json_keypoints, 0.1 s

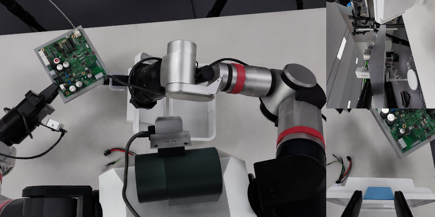R 288 71 265, 6 49 -87, 99 -11 0, 48. L 329 311 211, 64 -77 -1, 0 1 -100, 16. Camera 85 14 1212, 15 -1 -99, -10 -100 0
{"right": {"points": [281.4, 12.6, 369.9, 254.4, 74.6, 265.2, 321.6, 67.3, 265.4]}, "left": {"points": [252.7, 403.6, 212.1, 329.4, 311.5, 193.0, 329.5, 311.3, 229.2]}}

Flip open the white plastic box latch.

{"right": {"points": [281.0, 11.5, 368.9, 258.3, 72.4, 263.7, 317.3, 65.9, 264.0]}, "left": {"points": [252.7, 403.6, 212.2, 329.6, 311.5, 201.0, 329.7, 311.4, 221.0]}}
